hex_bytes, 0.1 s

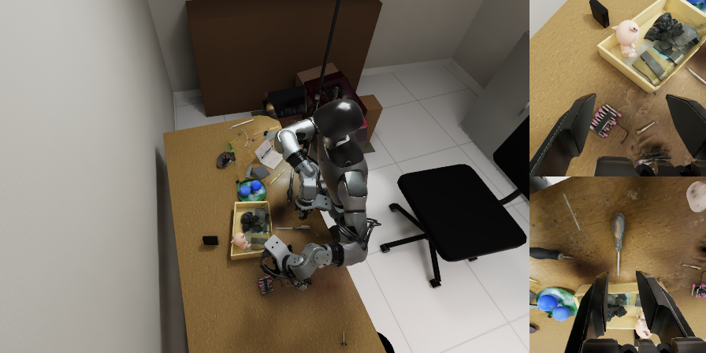R 143 952 551, -1 100 5, -4 5 -100, 27. L 27 947 388, -50 72 47, 68 -1 73, 72. Camera 1079, 1 80 60, 100 -1 0

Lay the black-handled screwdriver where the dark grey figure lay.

8067F98058068087FCA888008008008008008001D2
